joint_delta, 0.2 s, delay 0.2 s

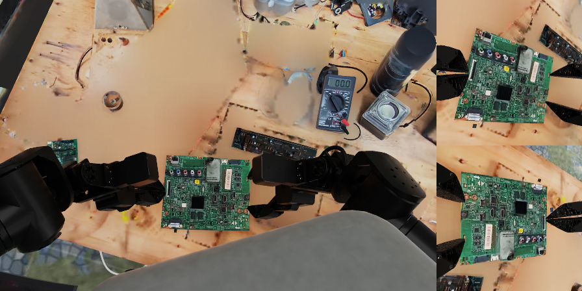R joints -6 -32 42 -100 19 29 54, 310 -58 25, 4 53 -85, 100 -6 1, 56. L joints -25 53 -65 -103 13 29 -32, 318 130 28, 7 -51 -86, -99 -13 0, 0. Camera 149 16 964, 27 -1 -96, -3 -100 0

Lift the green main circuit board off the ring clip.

R503500495544485444486499 L515467506542484473495500
